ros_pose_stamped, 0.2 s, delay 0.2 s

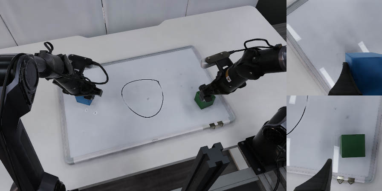R 204 -241 116, 33 4 -94, 13 -99 0, 98. L 349 177 85, 26 -19 -95, -57 -82 1, 50. Camera -193 132 774, 56 -17 -81, -30 -96 0
right_pose: {position: {x: 0.2044, y: -0.2409, z: 0.1160}, orientation: {x: -0.984, y: -0.066, z: -0.167, w: 0.010}}
right_gripper: {position: 0.0984}
left_pose: {position: {x: 0.3491, y: 0.1772, z: 0.0845}, orientation: {x: 0.942, y: -0.293, z: 0.154, w: 0.051}}
left_gripper: {position: 0.0502}

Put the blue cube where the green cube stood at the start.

right_pose: {position: {x: 0.2044, y: -0.2409, z: 0.1162}, orientation: {x: -0.984, y: -0.066, z: -0.167, w: 0.010}}
right_gripper: {position: 0.0993}
left_pose: {position: {x: 0.3493, y: 0.1864, z: 0.0453}, orientation: {x: 0.949, y: -0.270, z: 0.154, w: 0.052}}
left_gripper: {position: 0.0344}
